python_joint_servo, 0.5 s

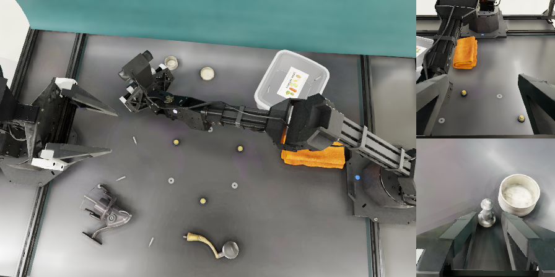R joints -12 63 -42 -64 27 77, 231 233 17, 56 66 -50, 77 -64 0, 21. L joints 0 -54 66 0 -6 0, -3 174 286, 0 -99 -11, -100 0 1, 61. Camera -118 -21 722, 26 4 -96, 10 -99 -1
right.servo_j([-0.205, 1.092, -0.725, -1.125, 0.478, 1.342])
right.gripper.move(0.021)
left.servo_j([-0.009, -0.944, 1.153, 0.002, -0.099, -0.007])
left.gripper.move(0.061)

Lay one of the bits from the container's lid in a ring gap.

right.servo_j([-0.196, 0.971, -0.637, -1.084, 0.493, 1.300])
right.gripper.move(0.023)
